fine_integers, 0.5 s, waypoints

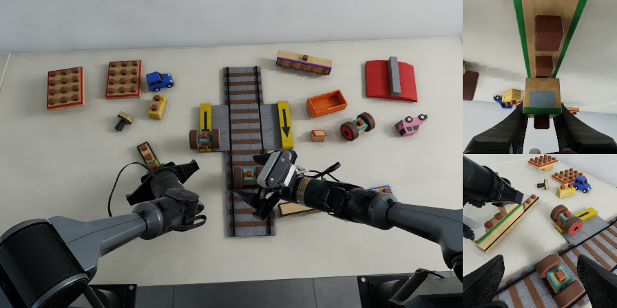R 258 -11 121, 45 75 -50, 86 -52 0, 87. L 289 199 85, 62 36 -70, -49 87 1, 31. Camera -25 34 827, 43 -1 -90, -3 -100 0
25845,-1112,12122,-20522,-11585,-11894,8749,28919,19925,8466,-5925,22845,2616,3123

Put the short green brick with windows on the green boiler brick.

25853,-1118,12133,-20505,-11612,-11901,8788,28289,19773,6862,-5891,23318,2570,0
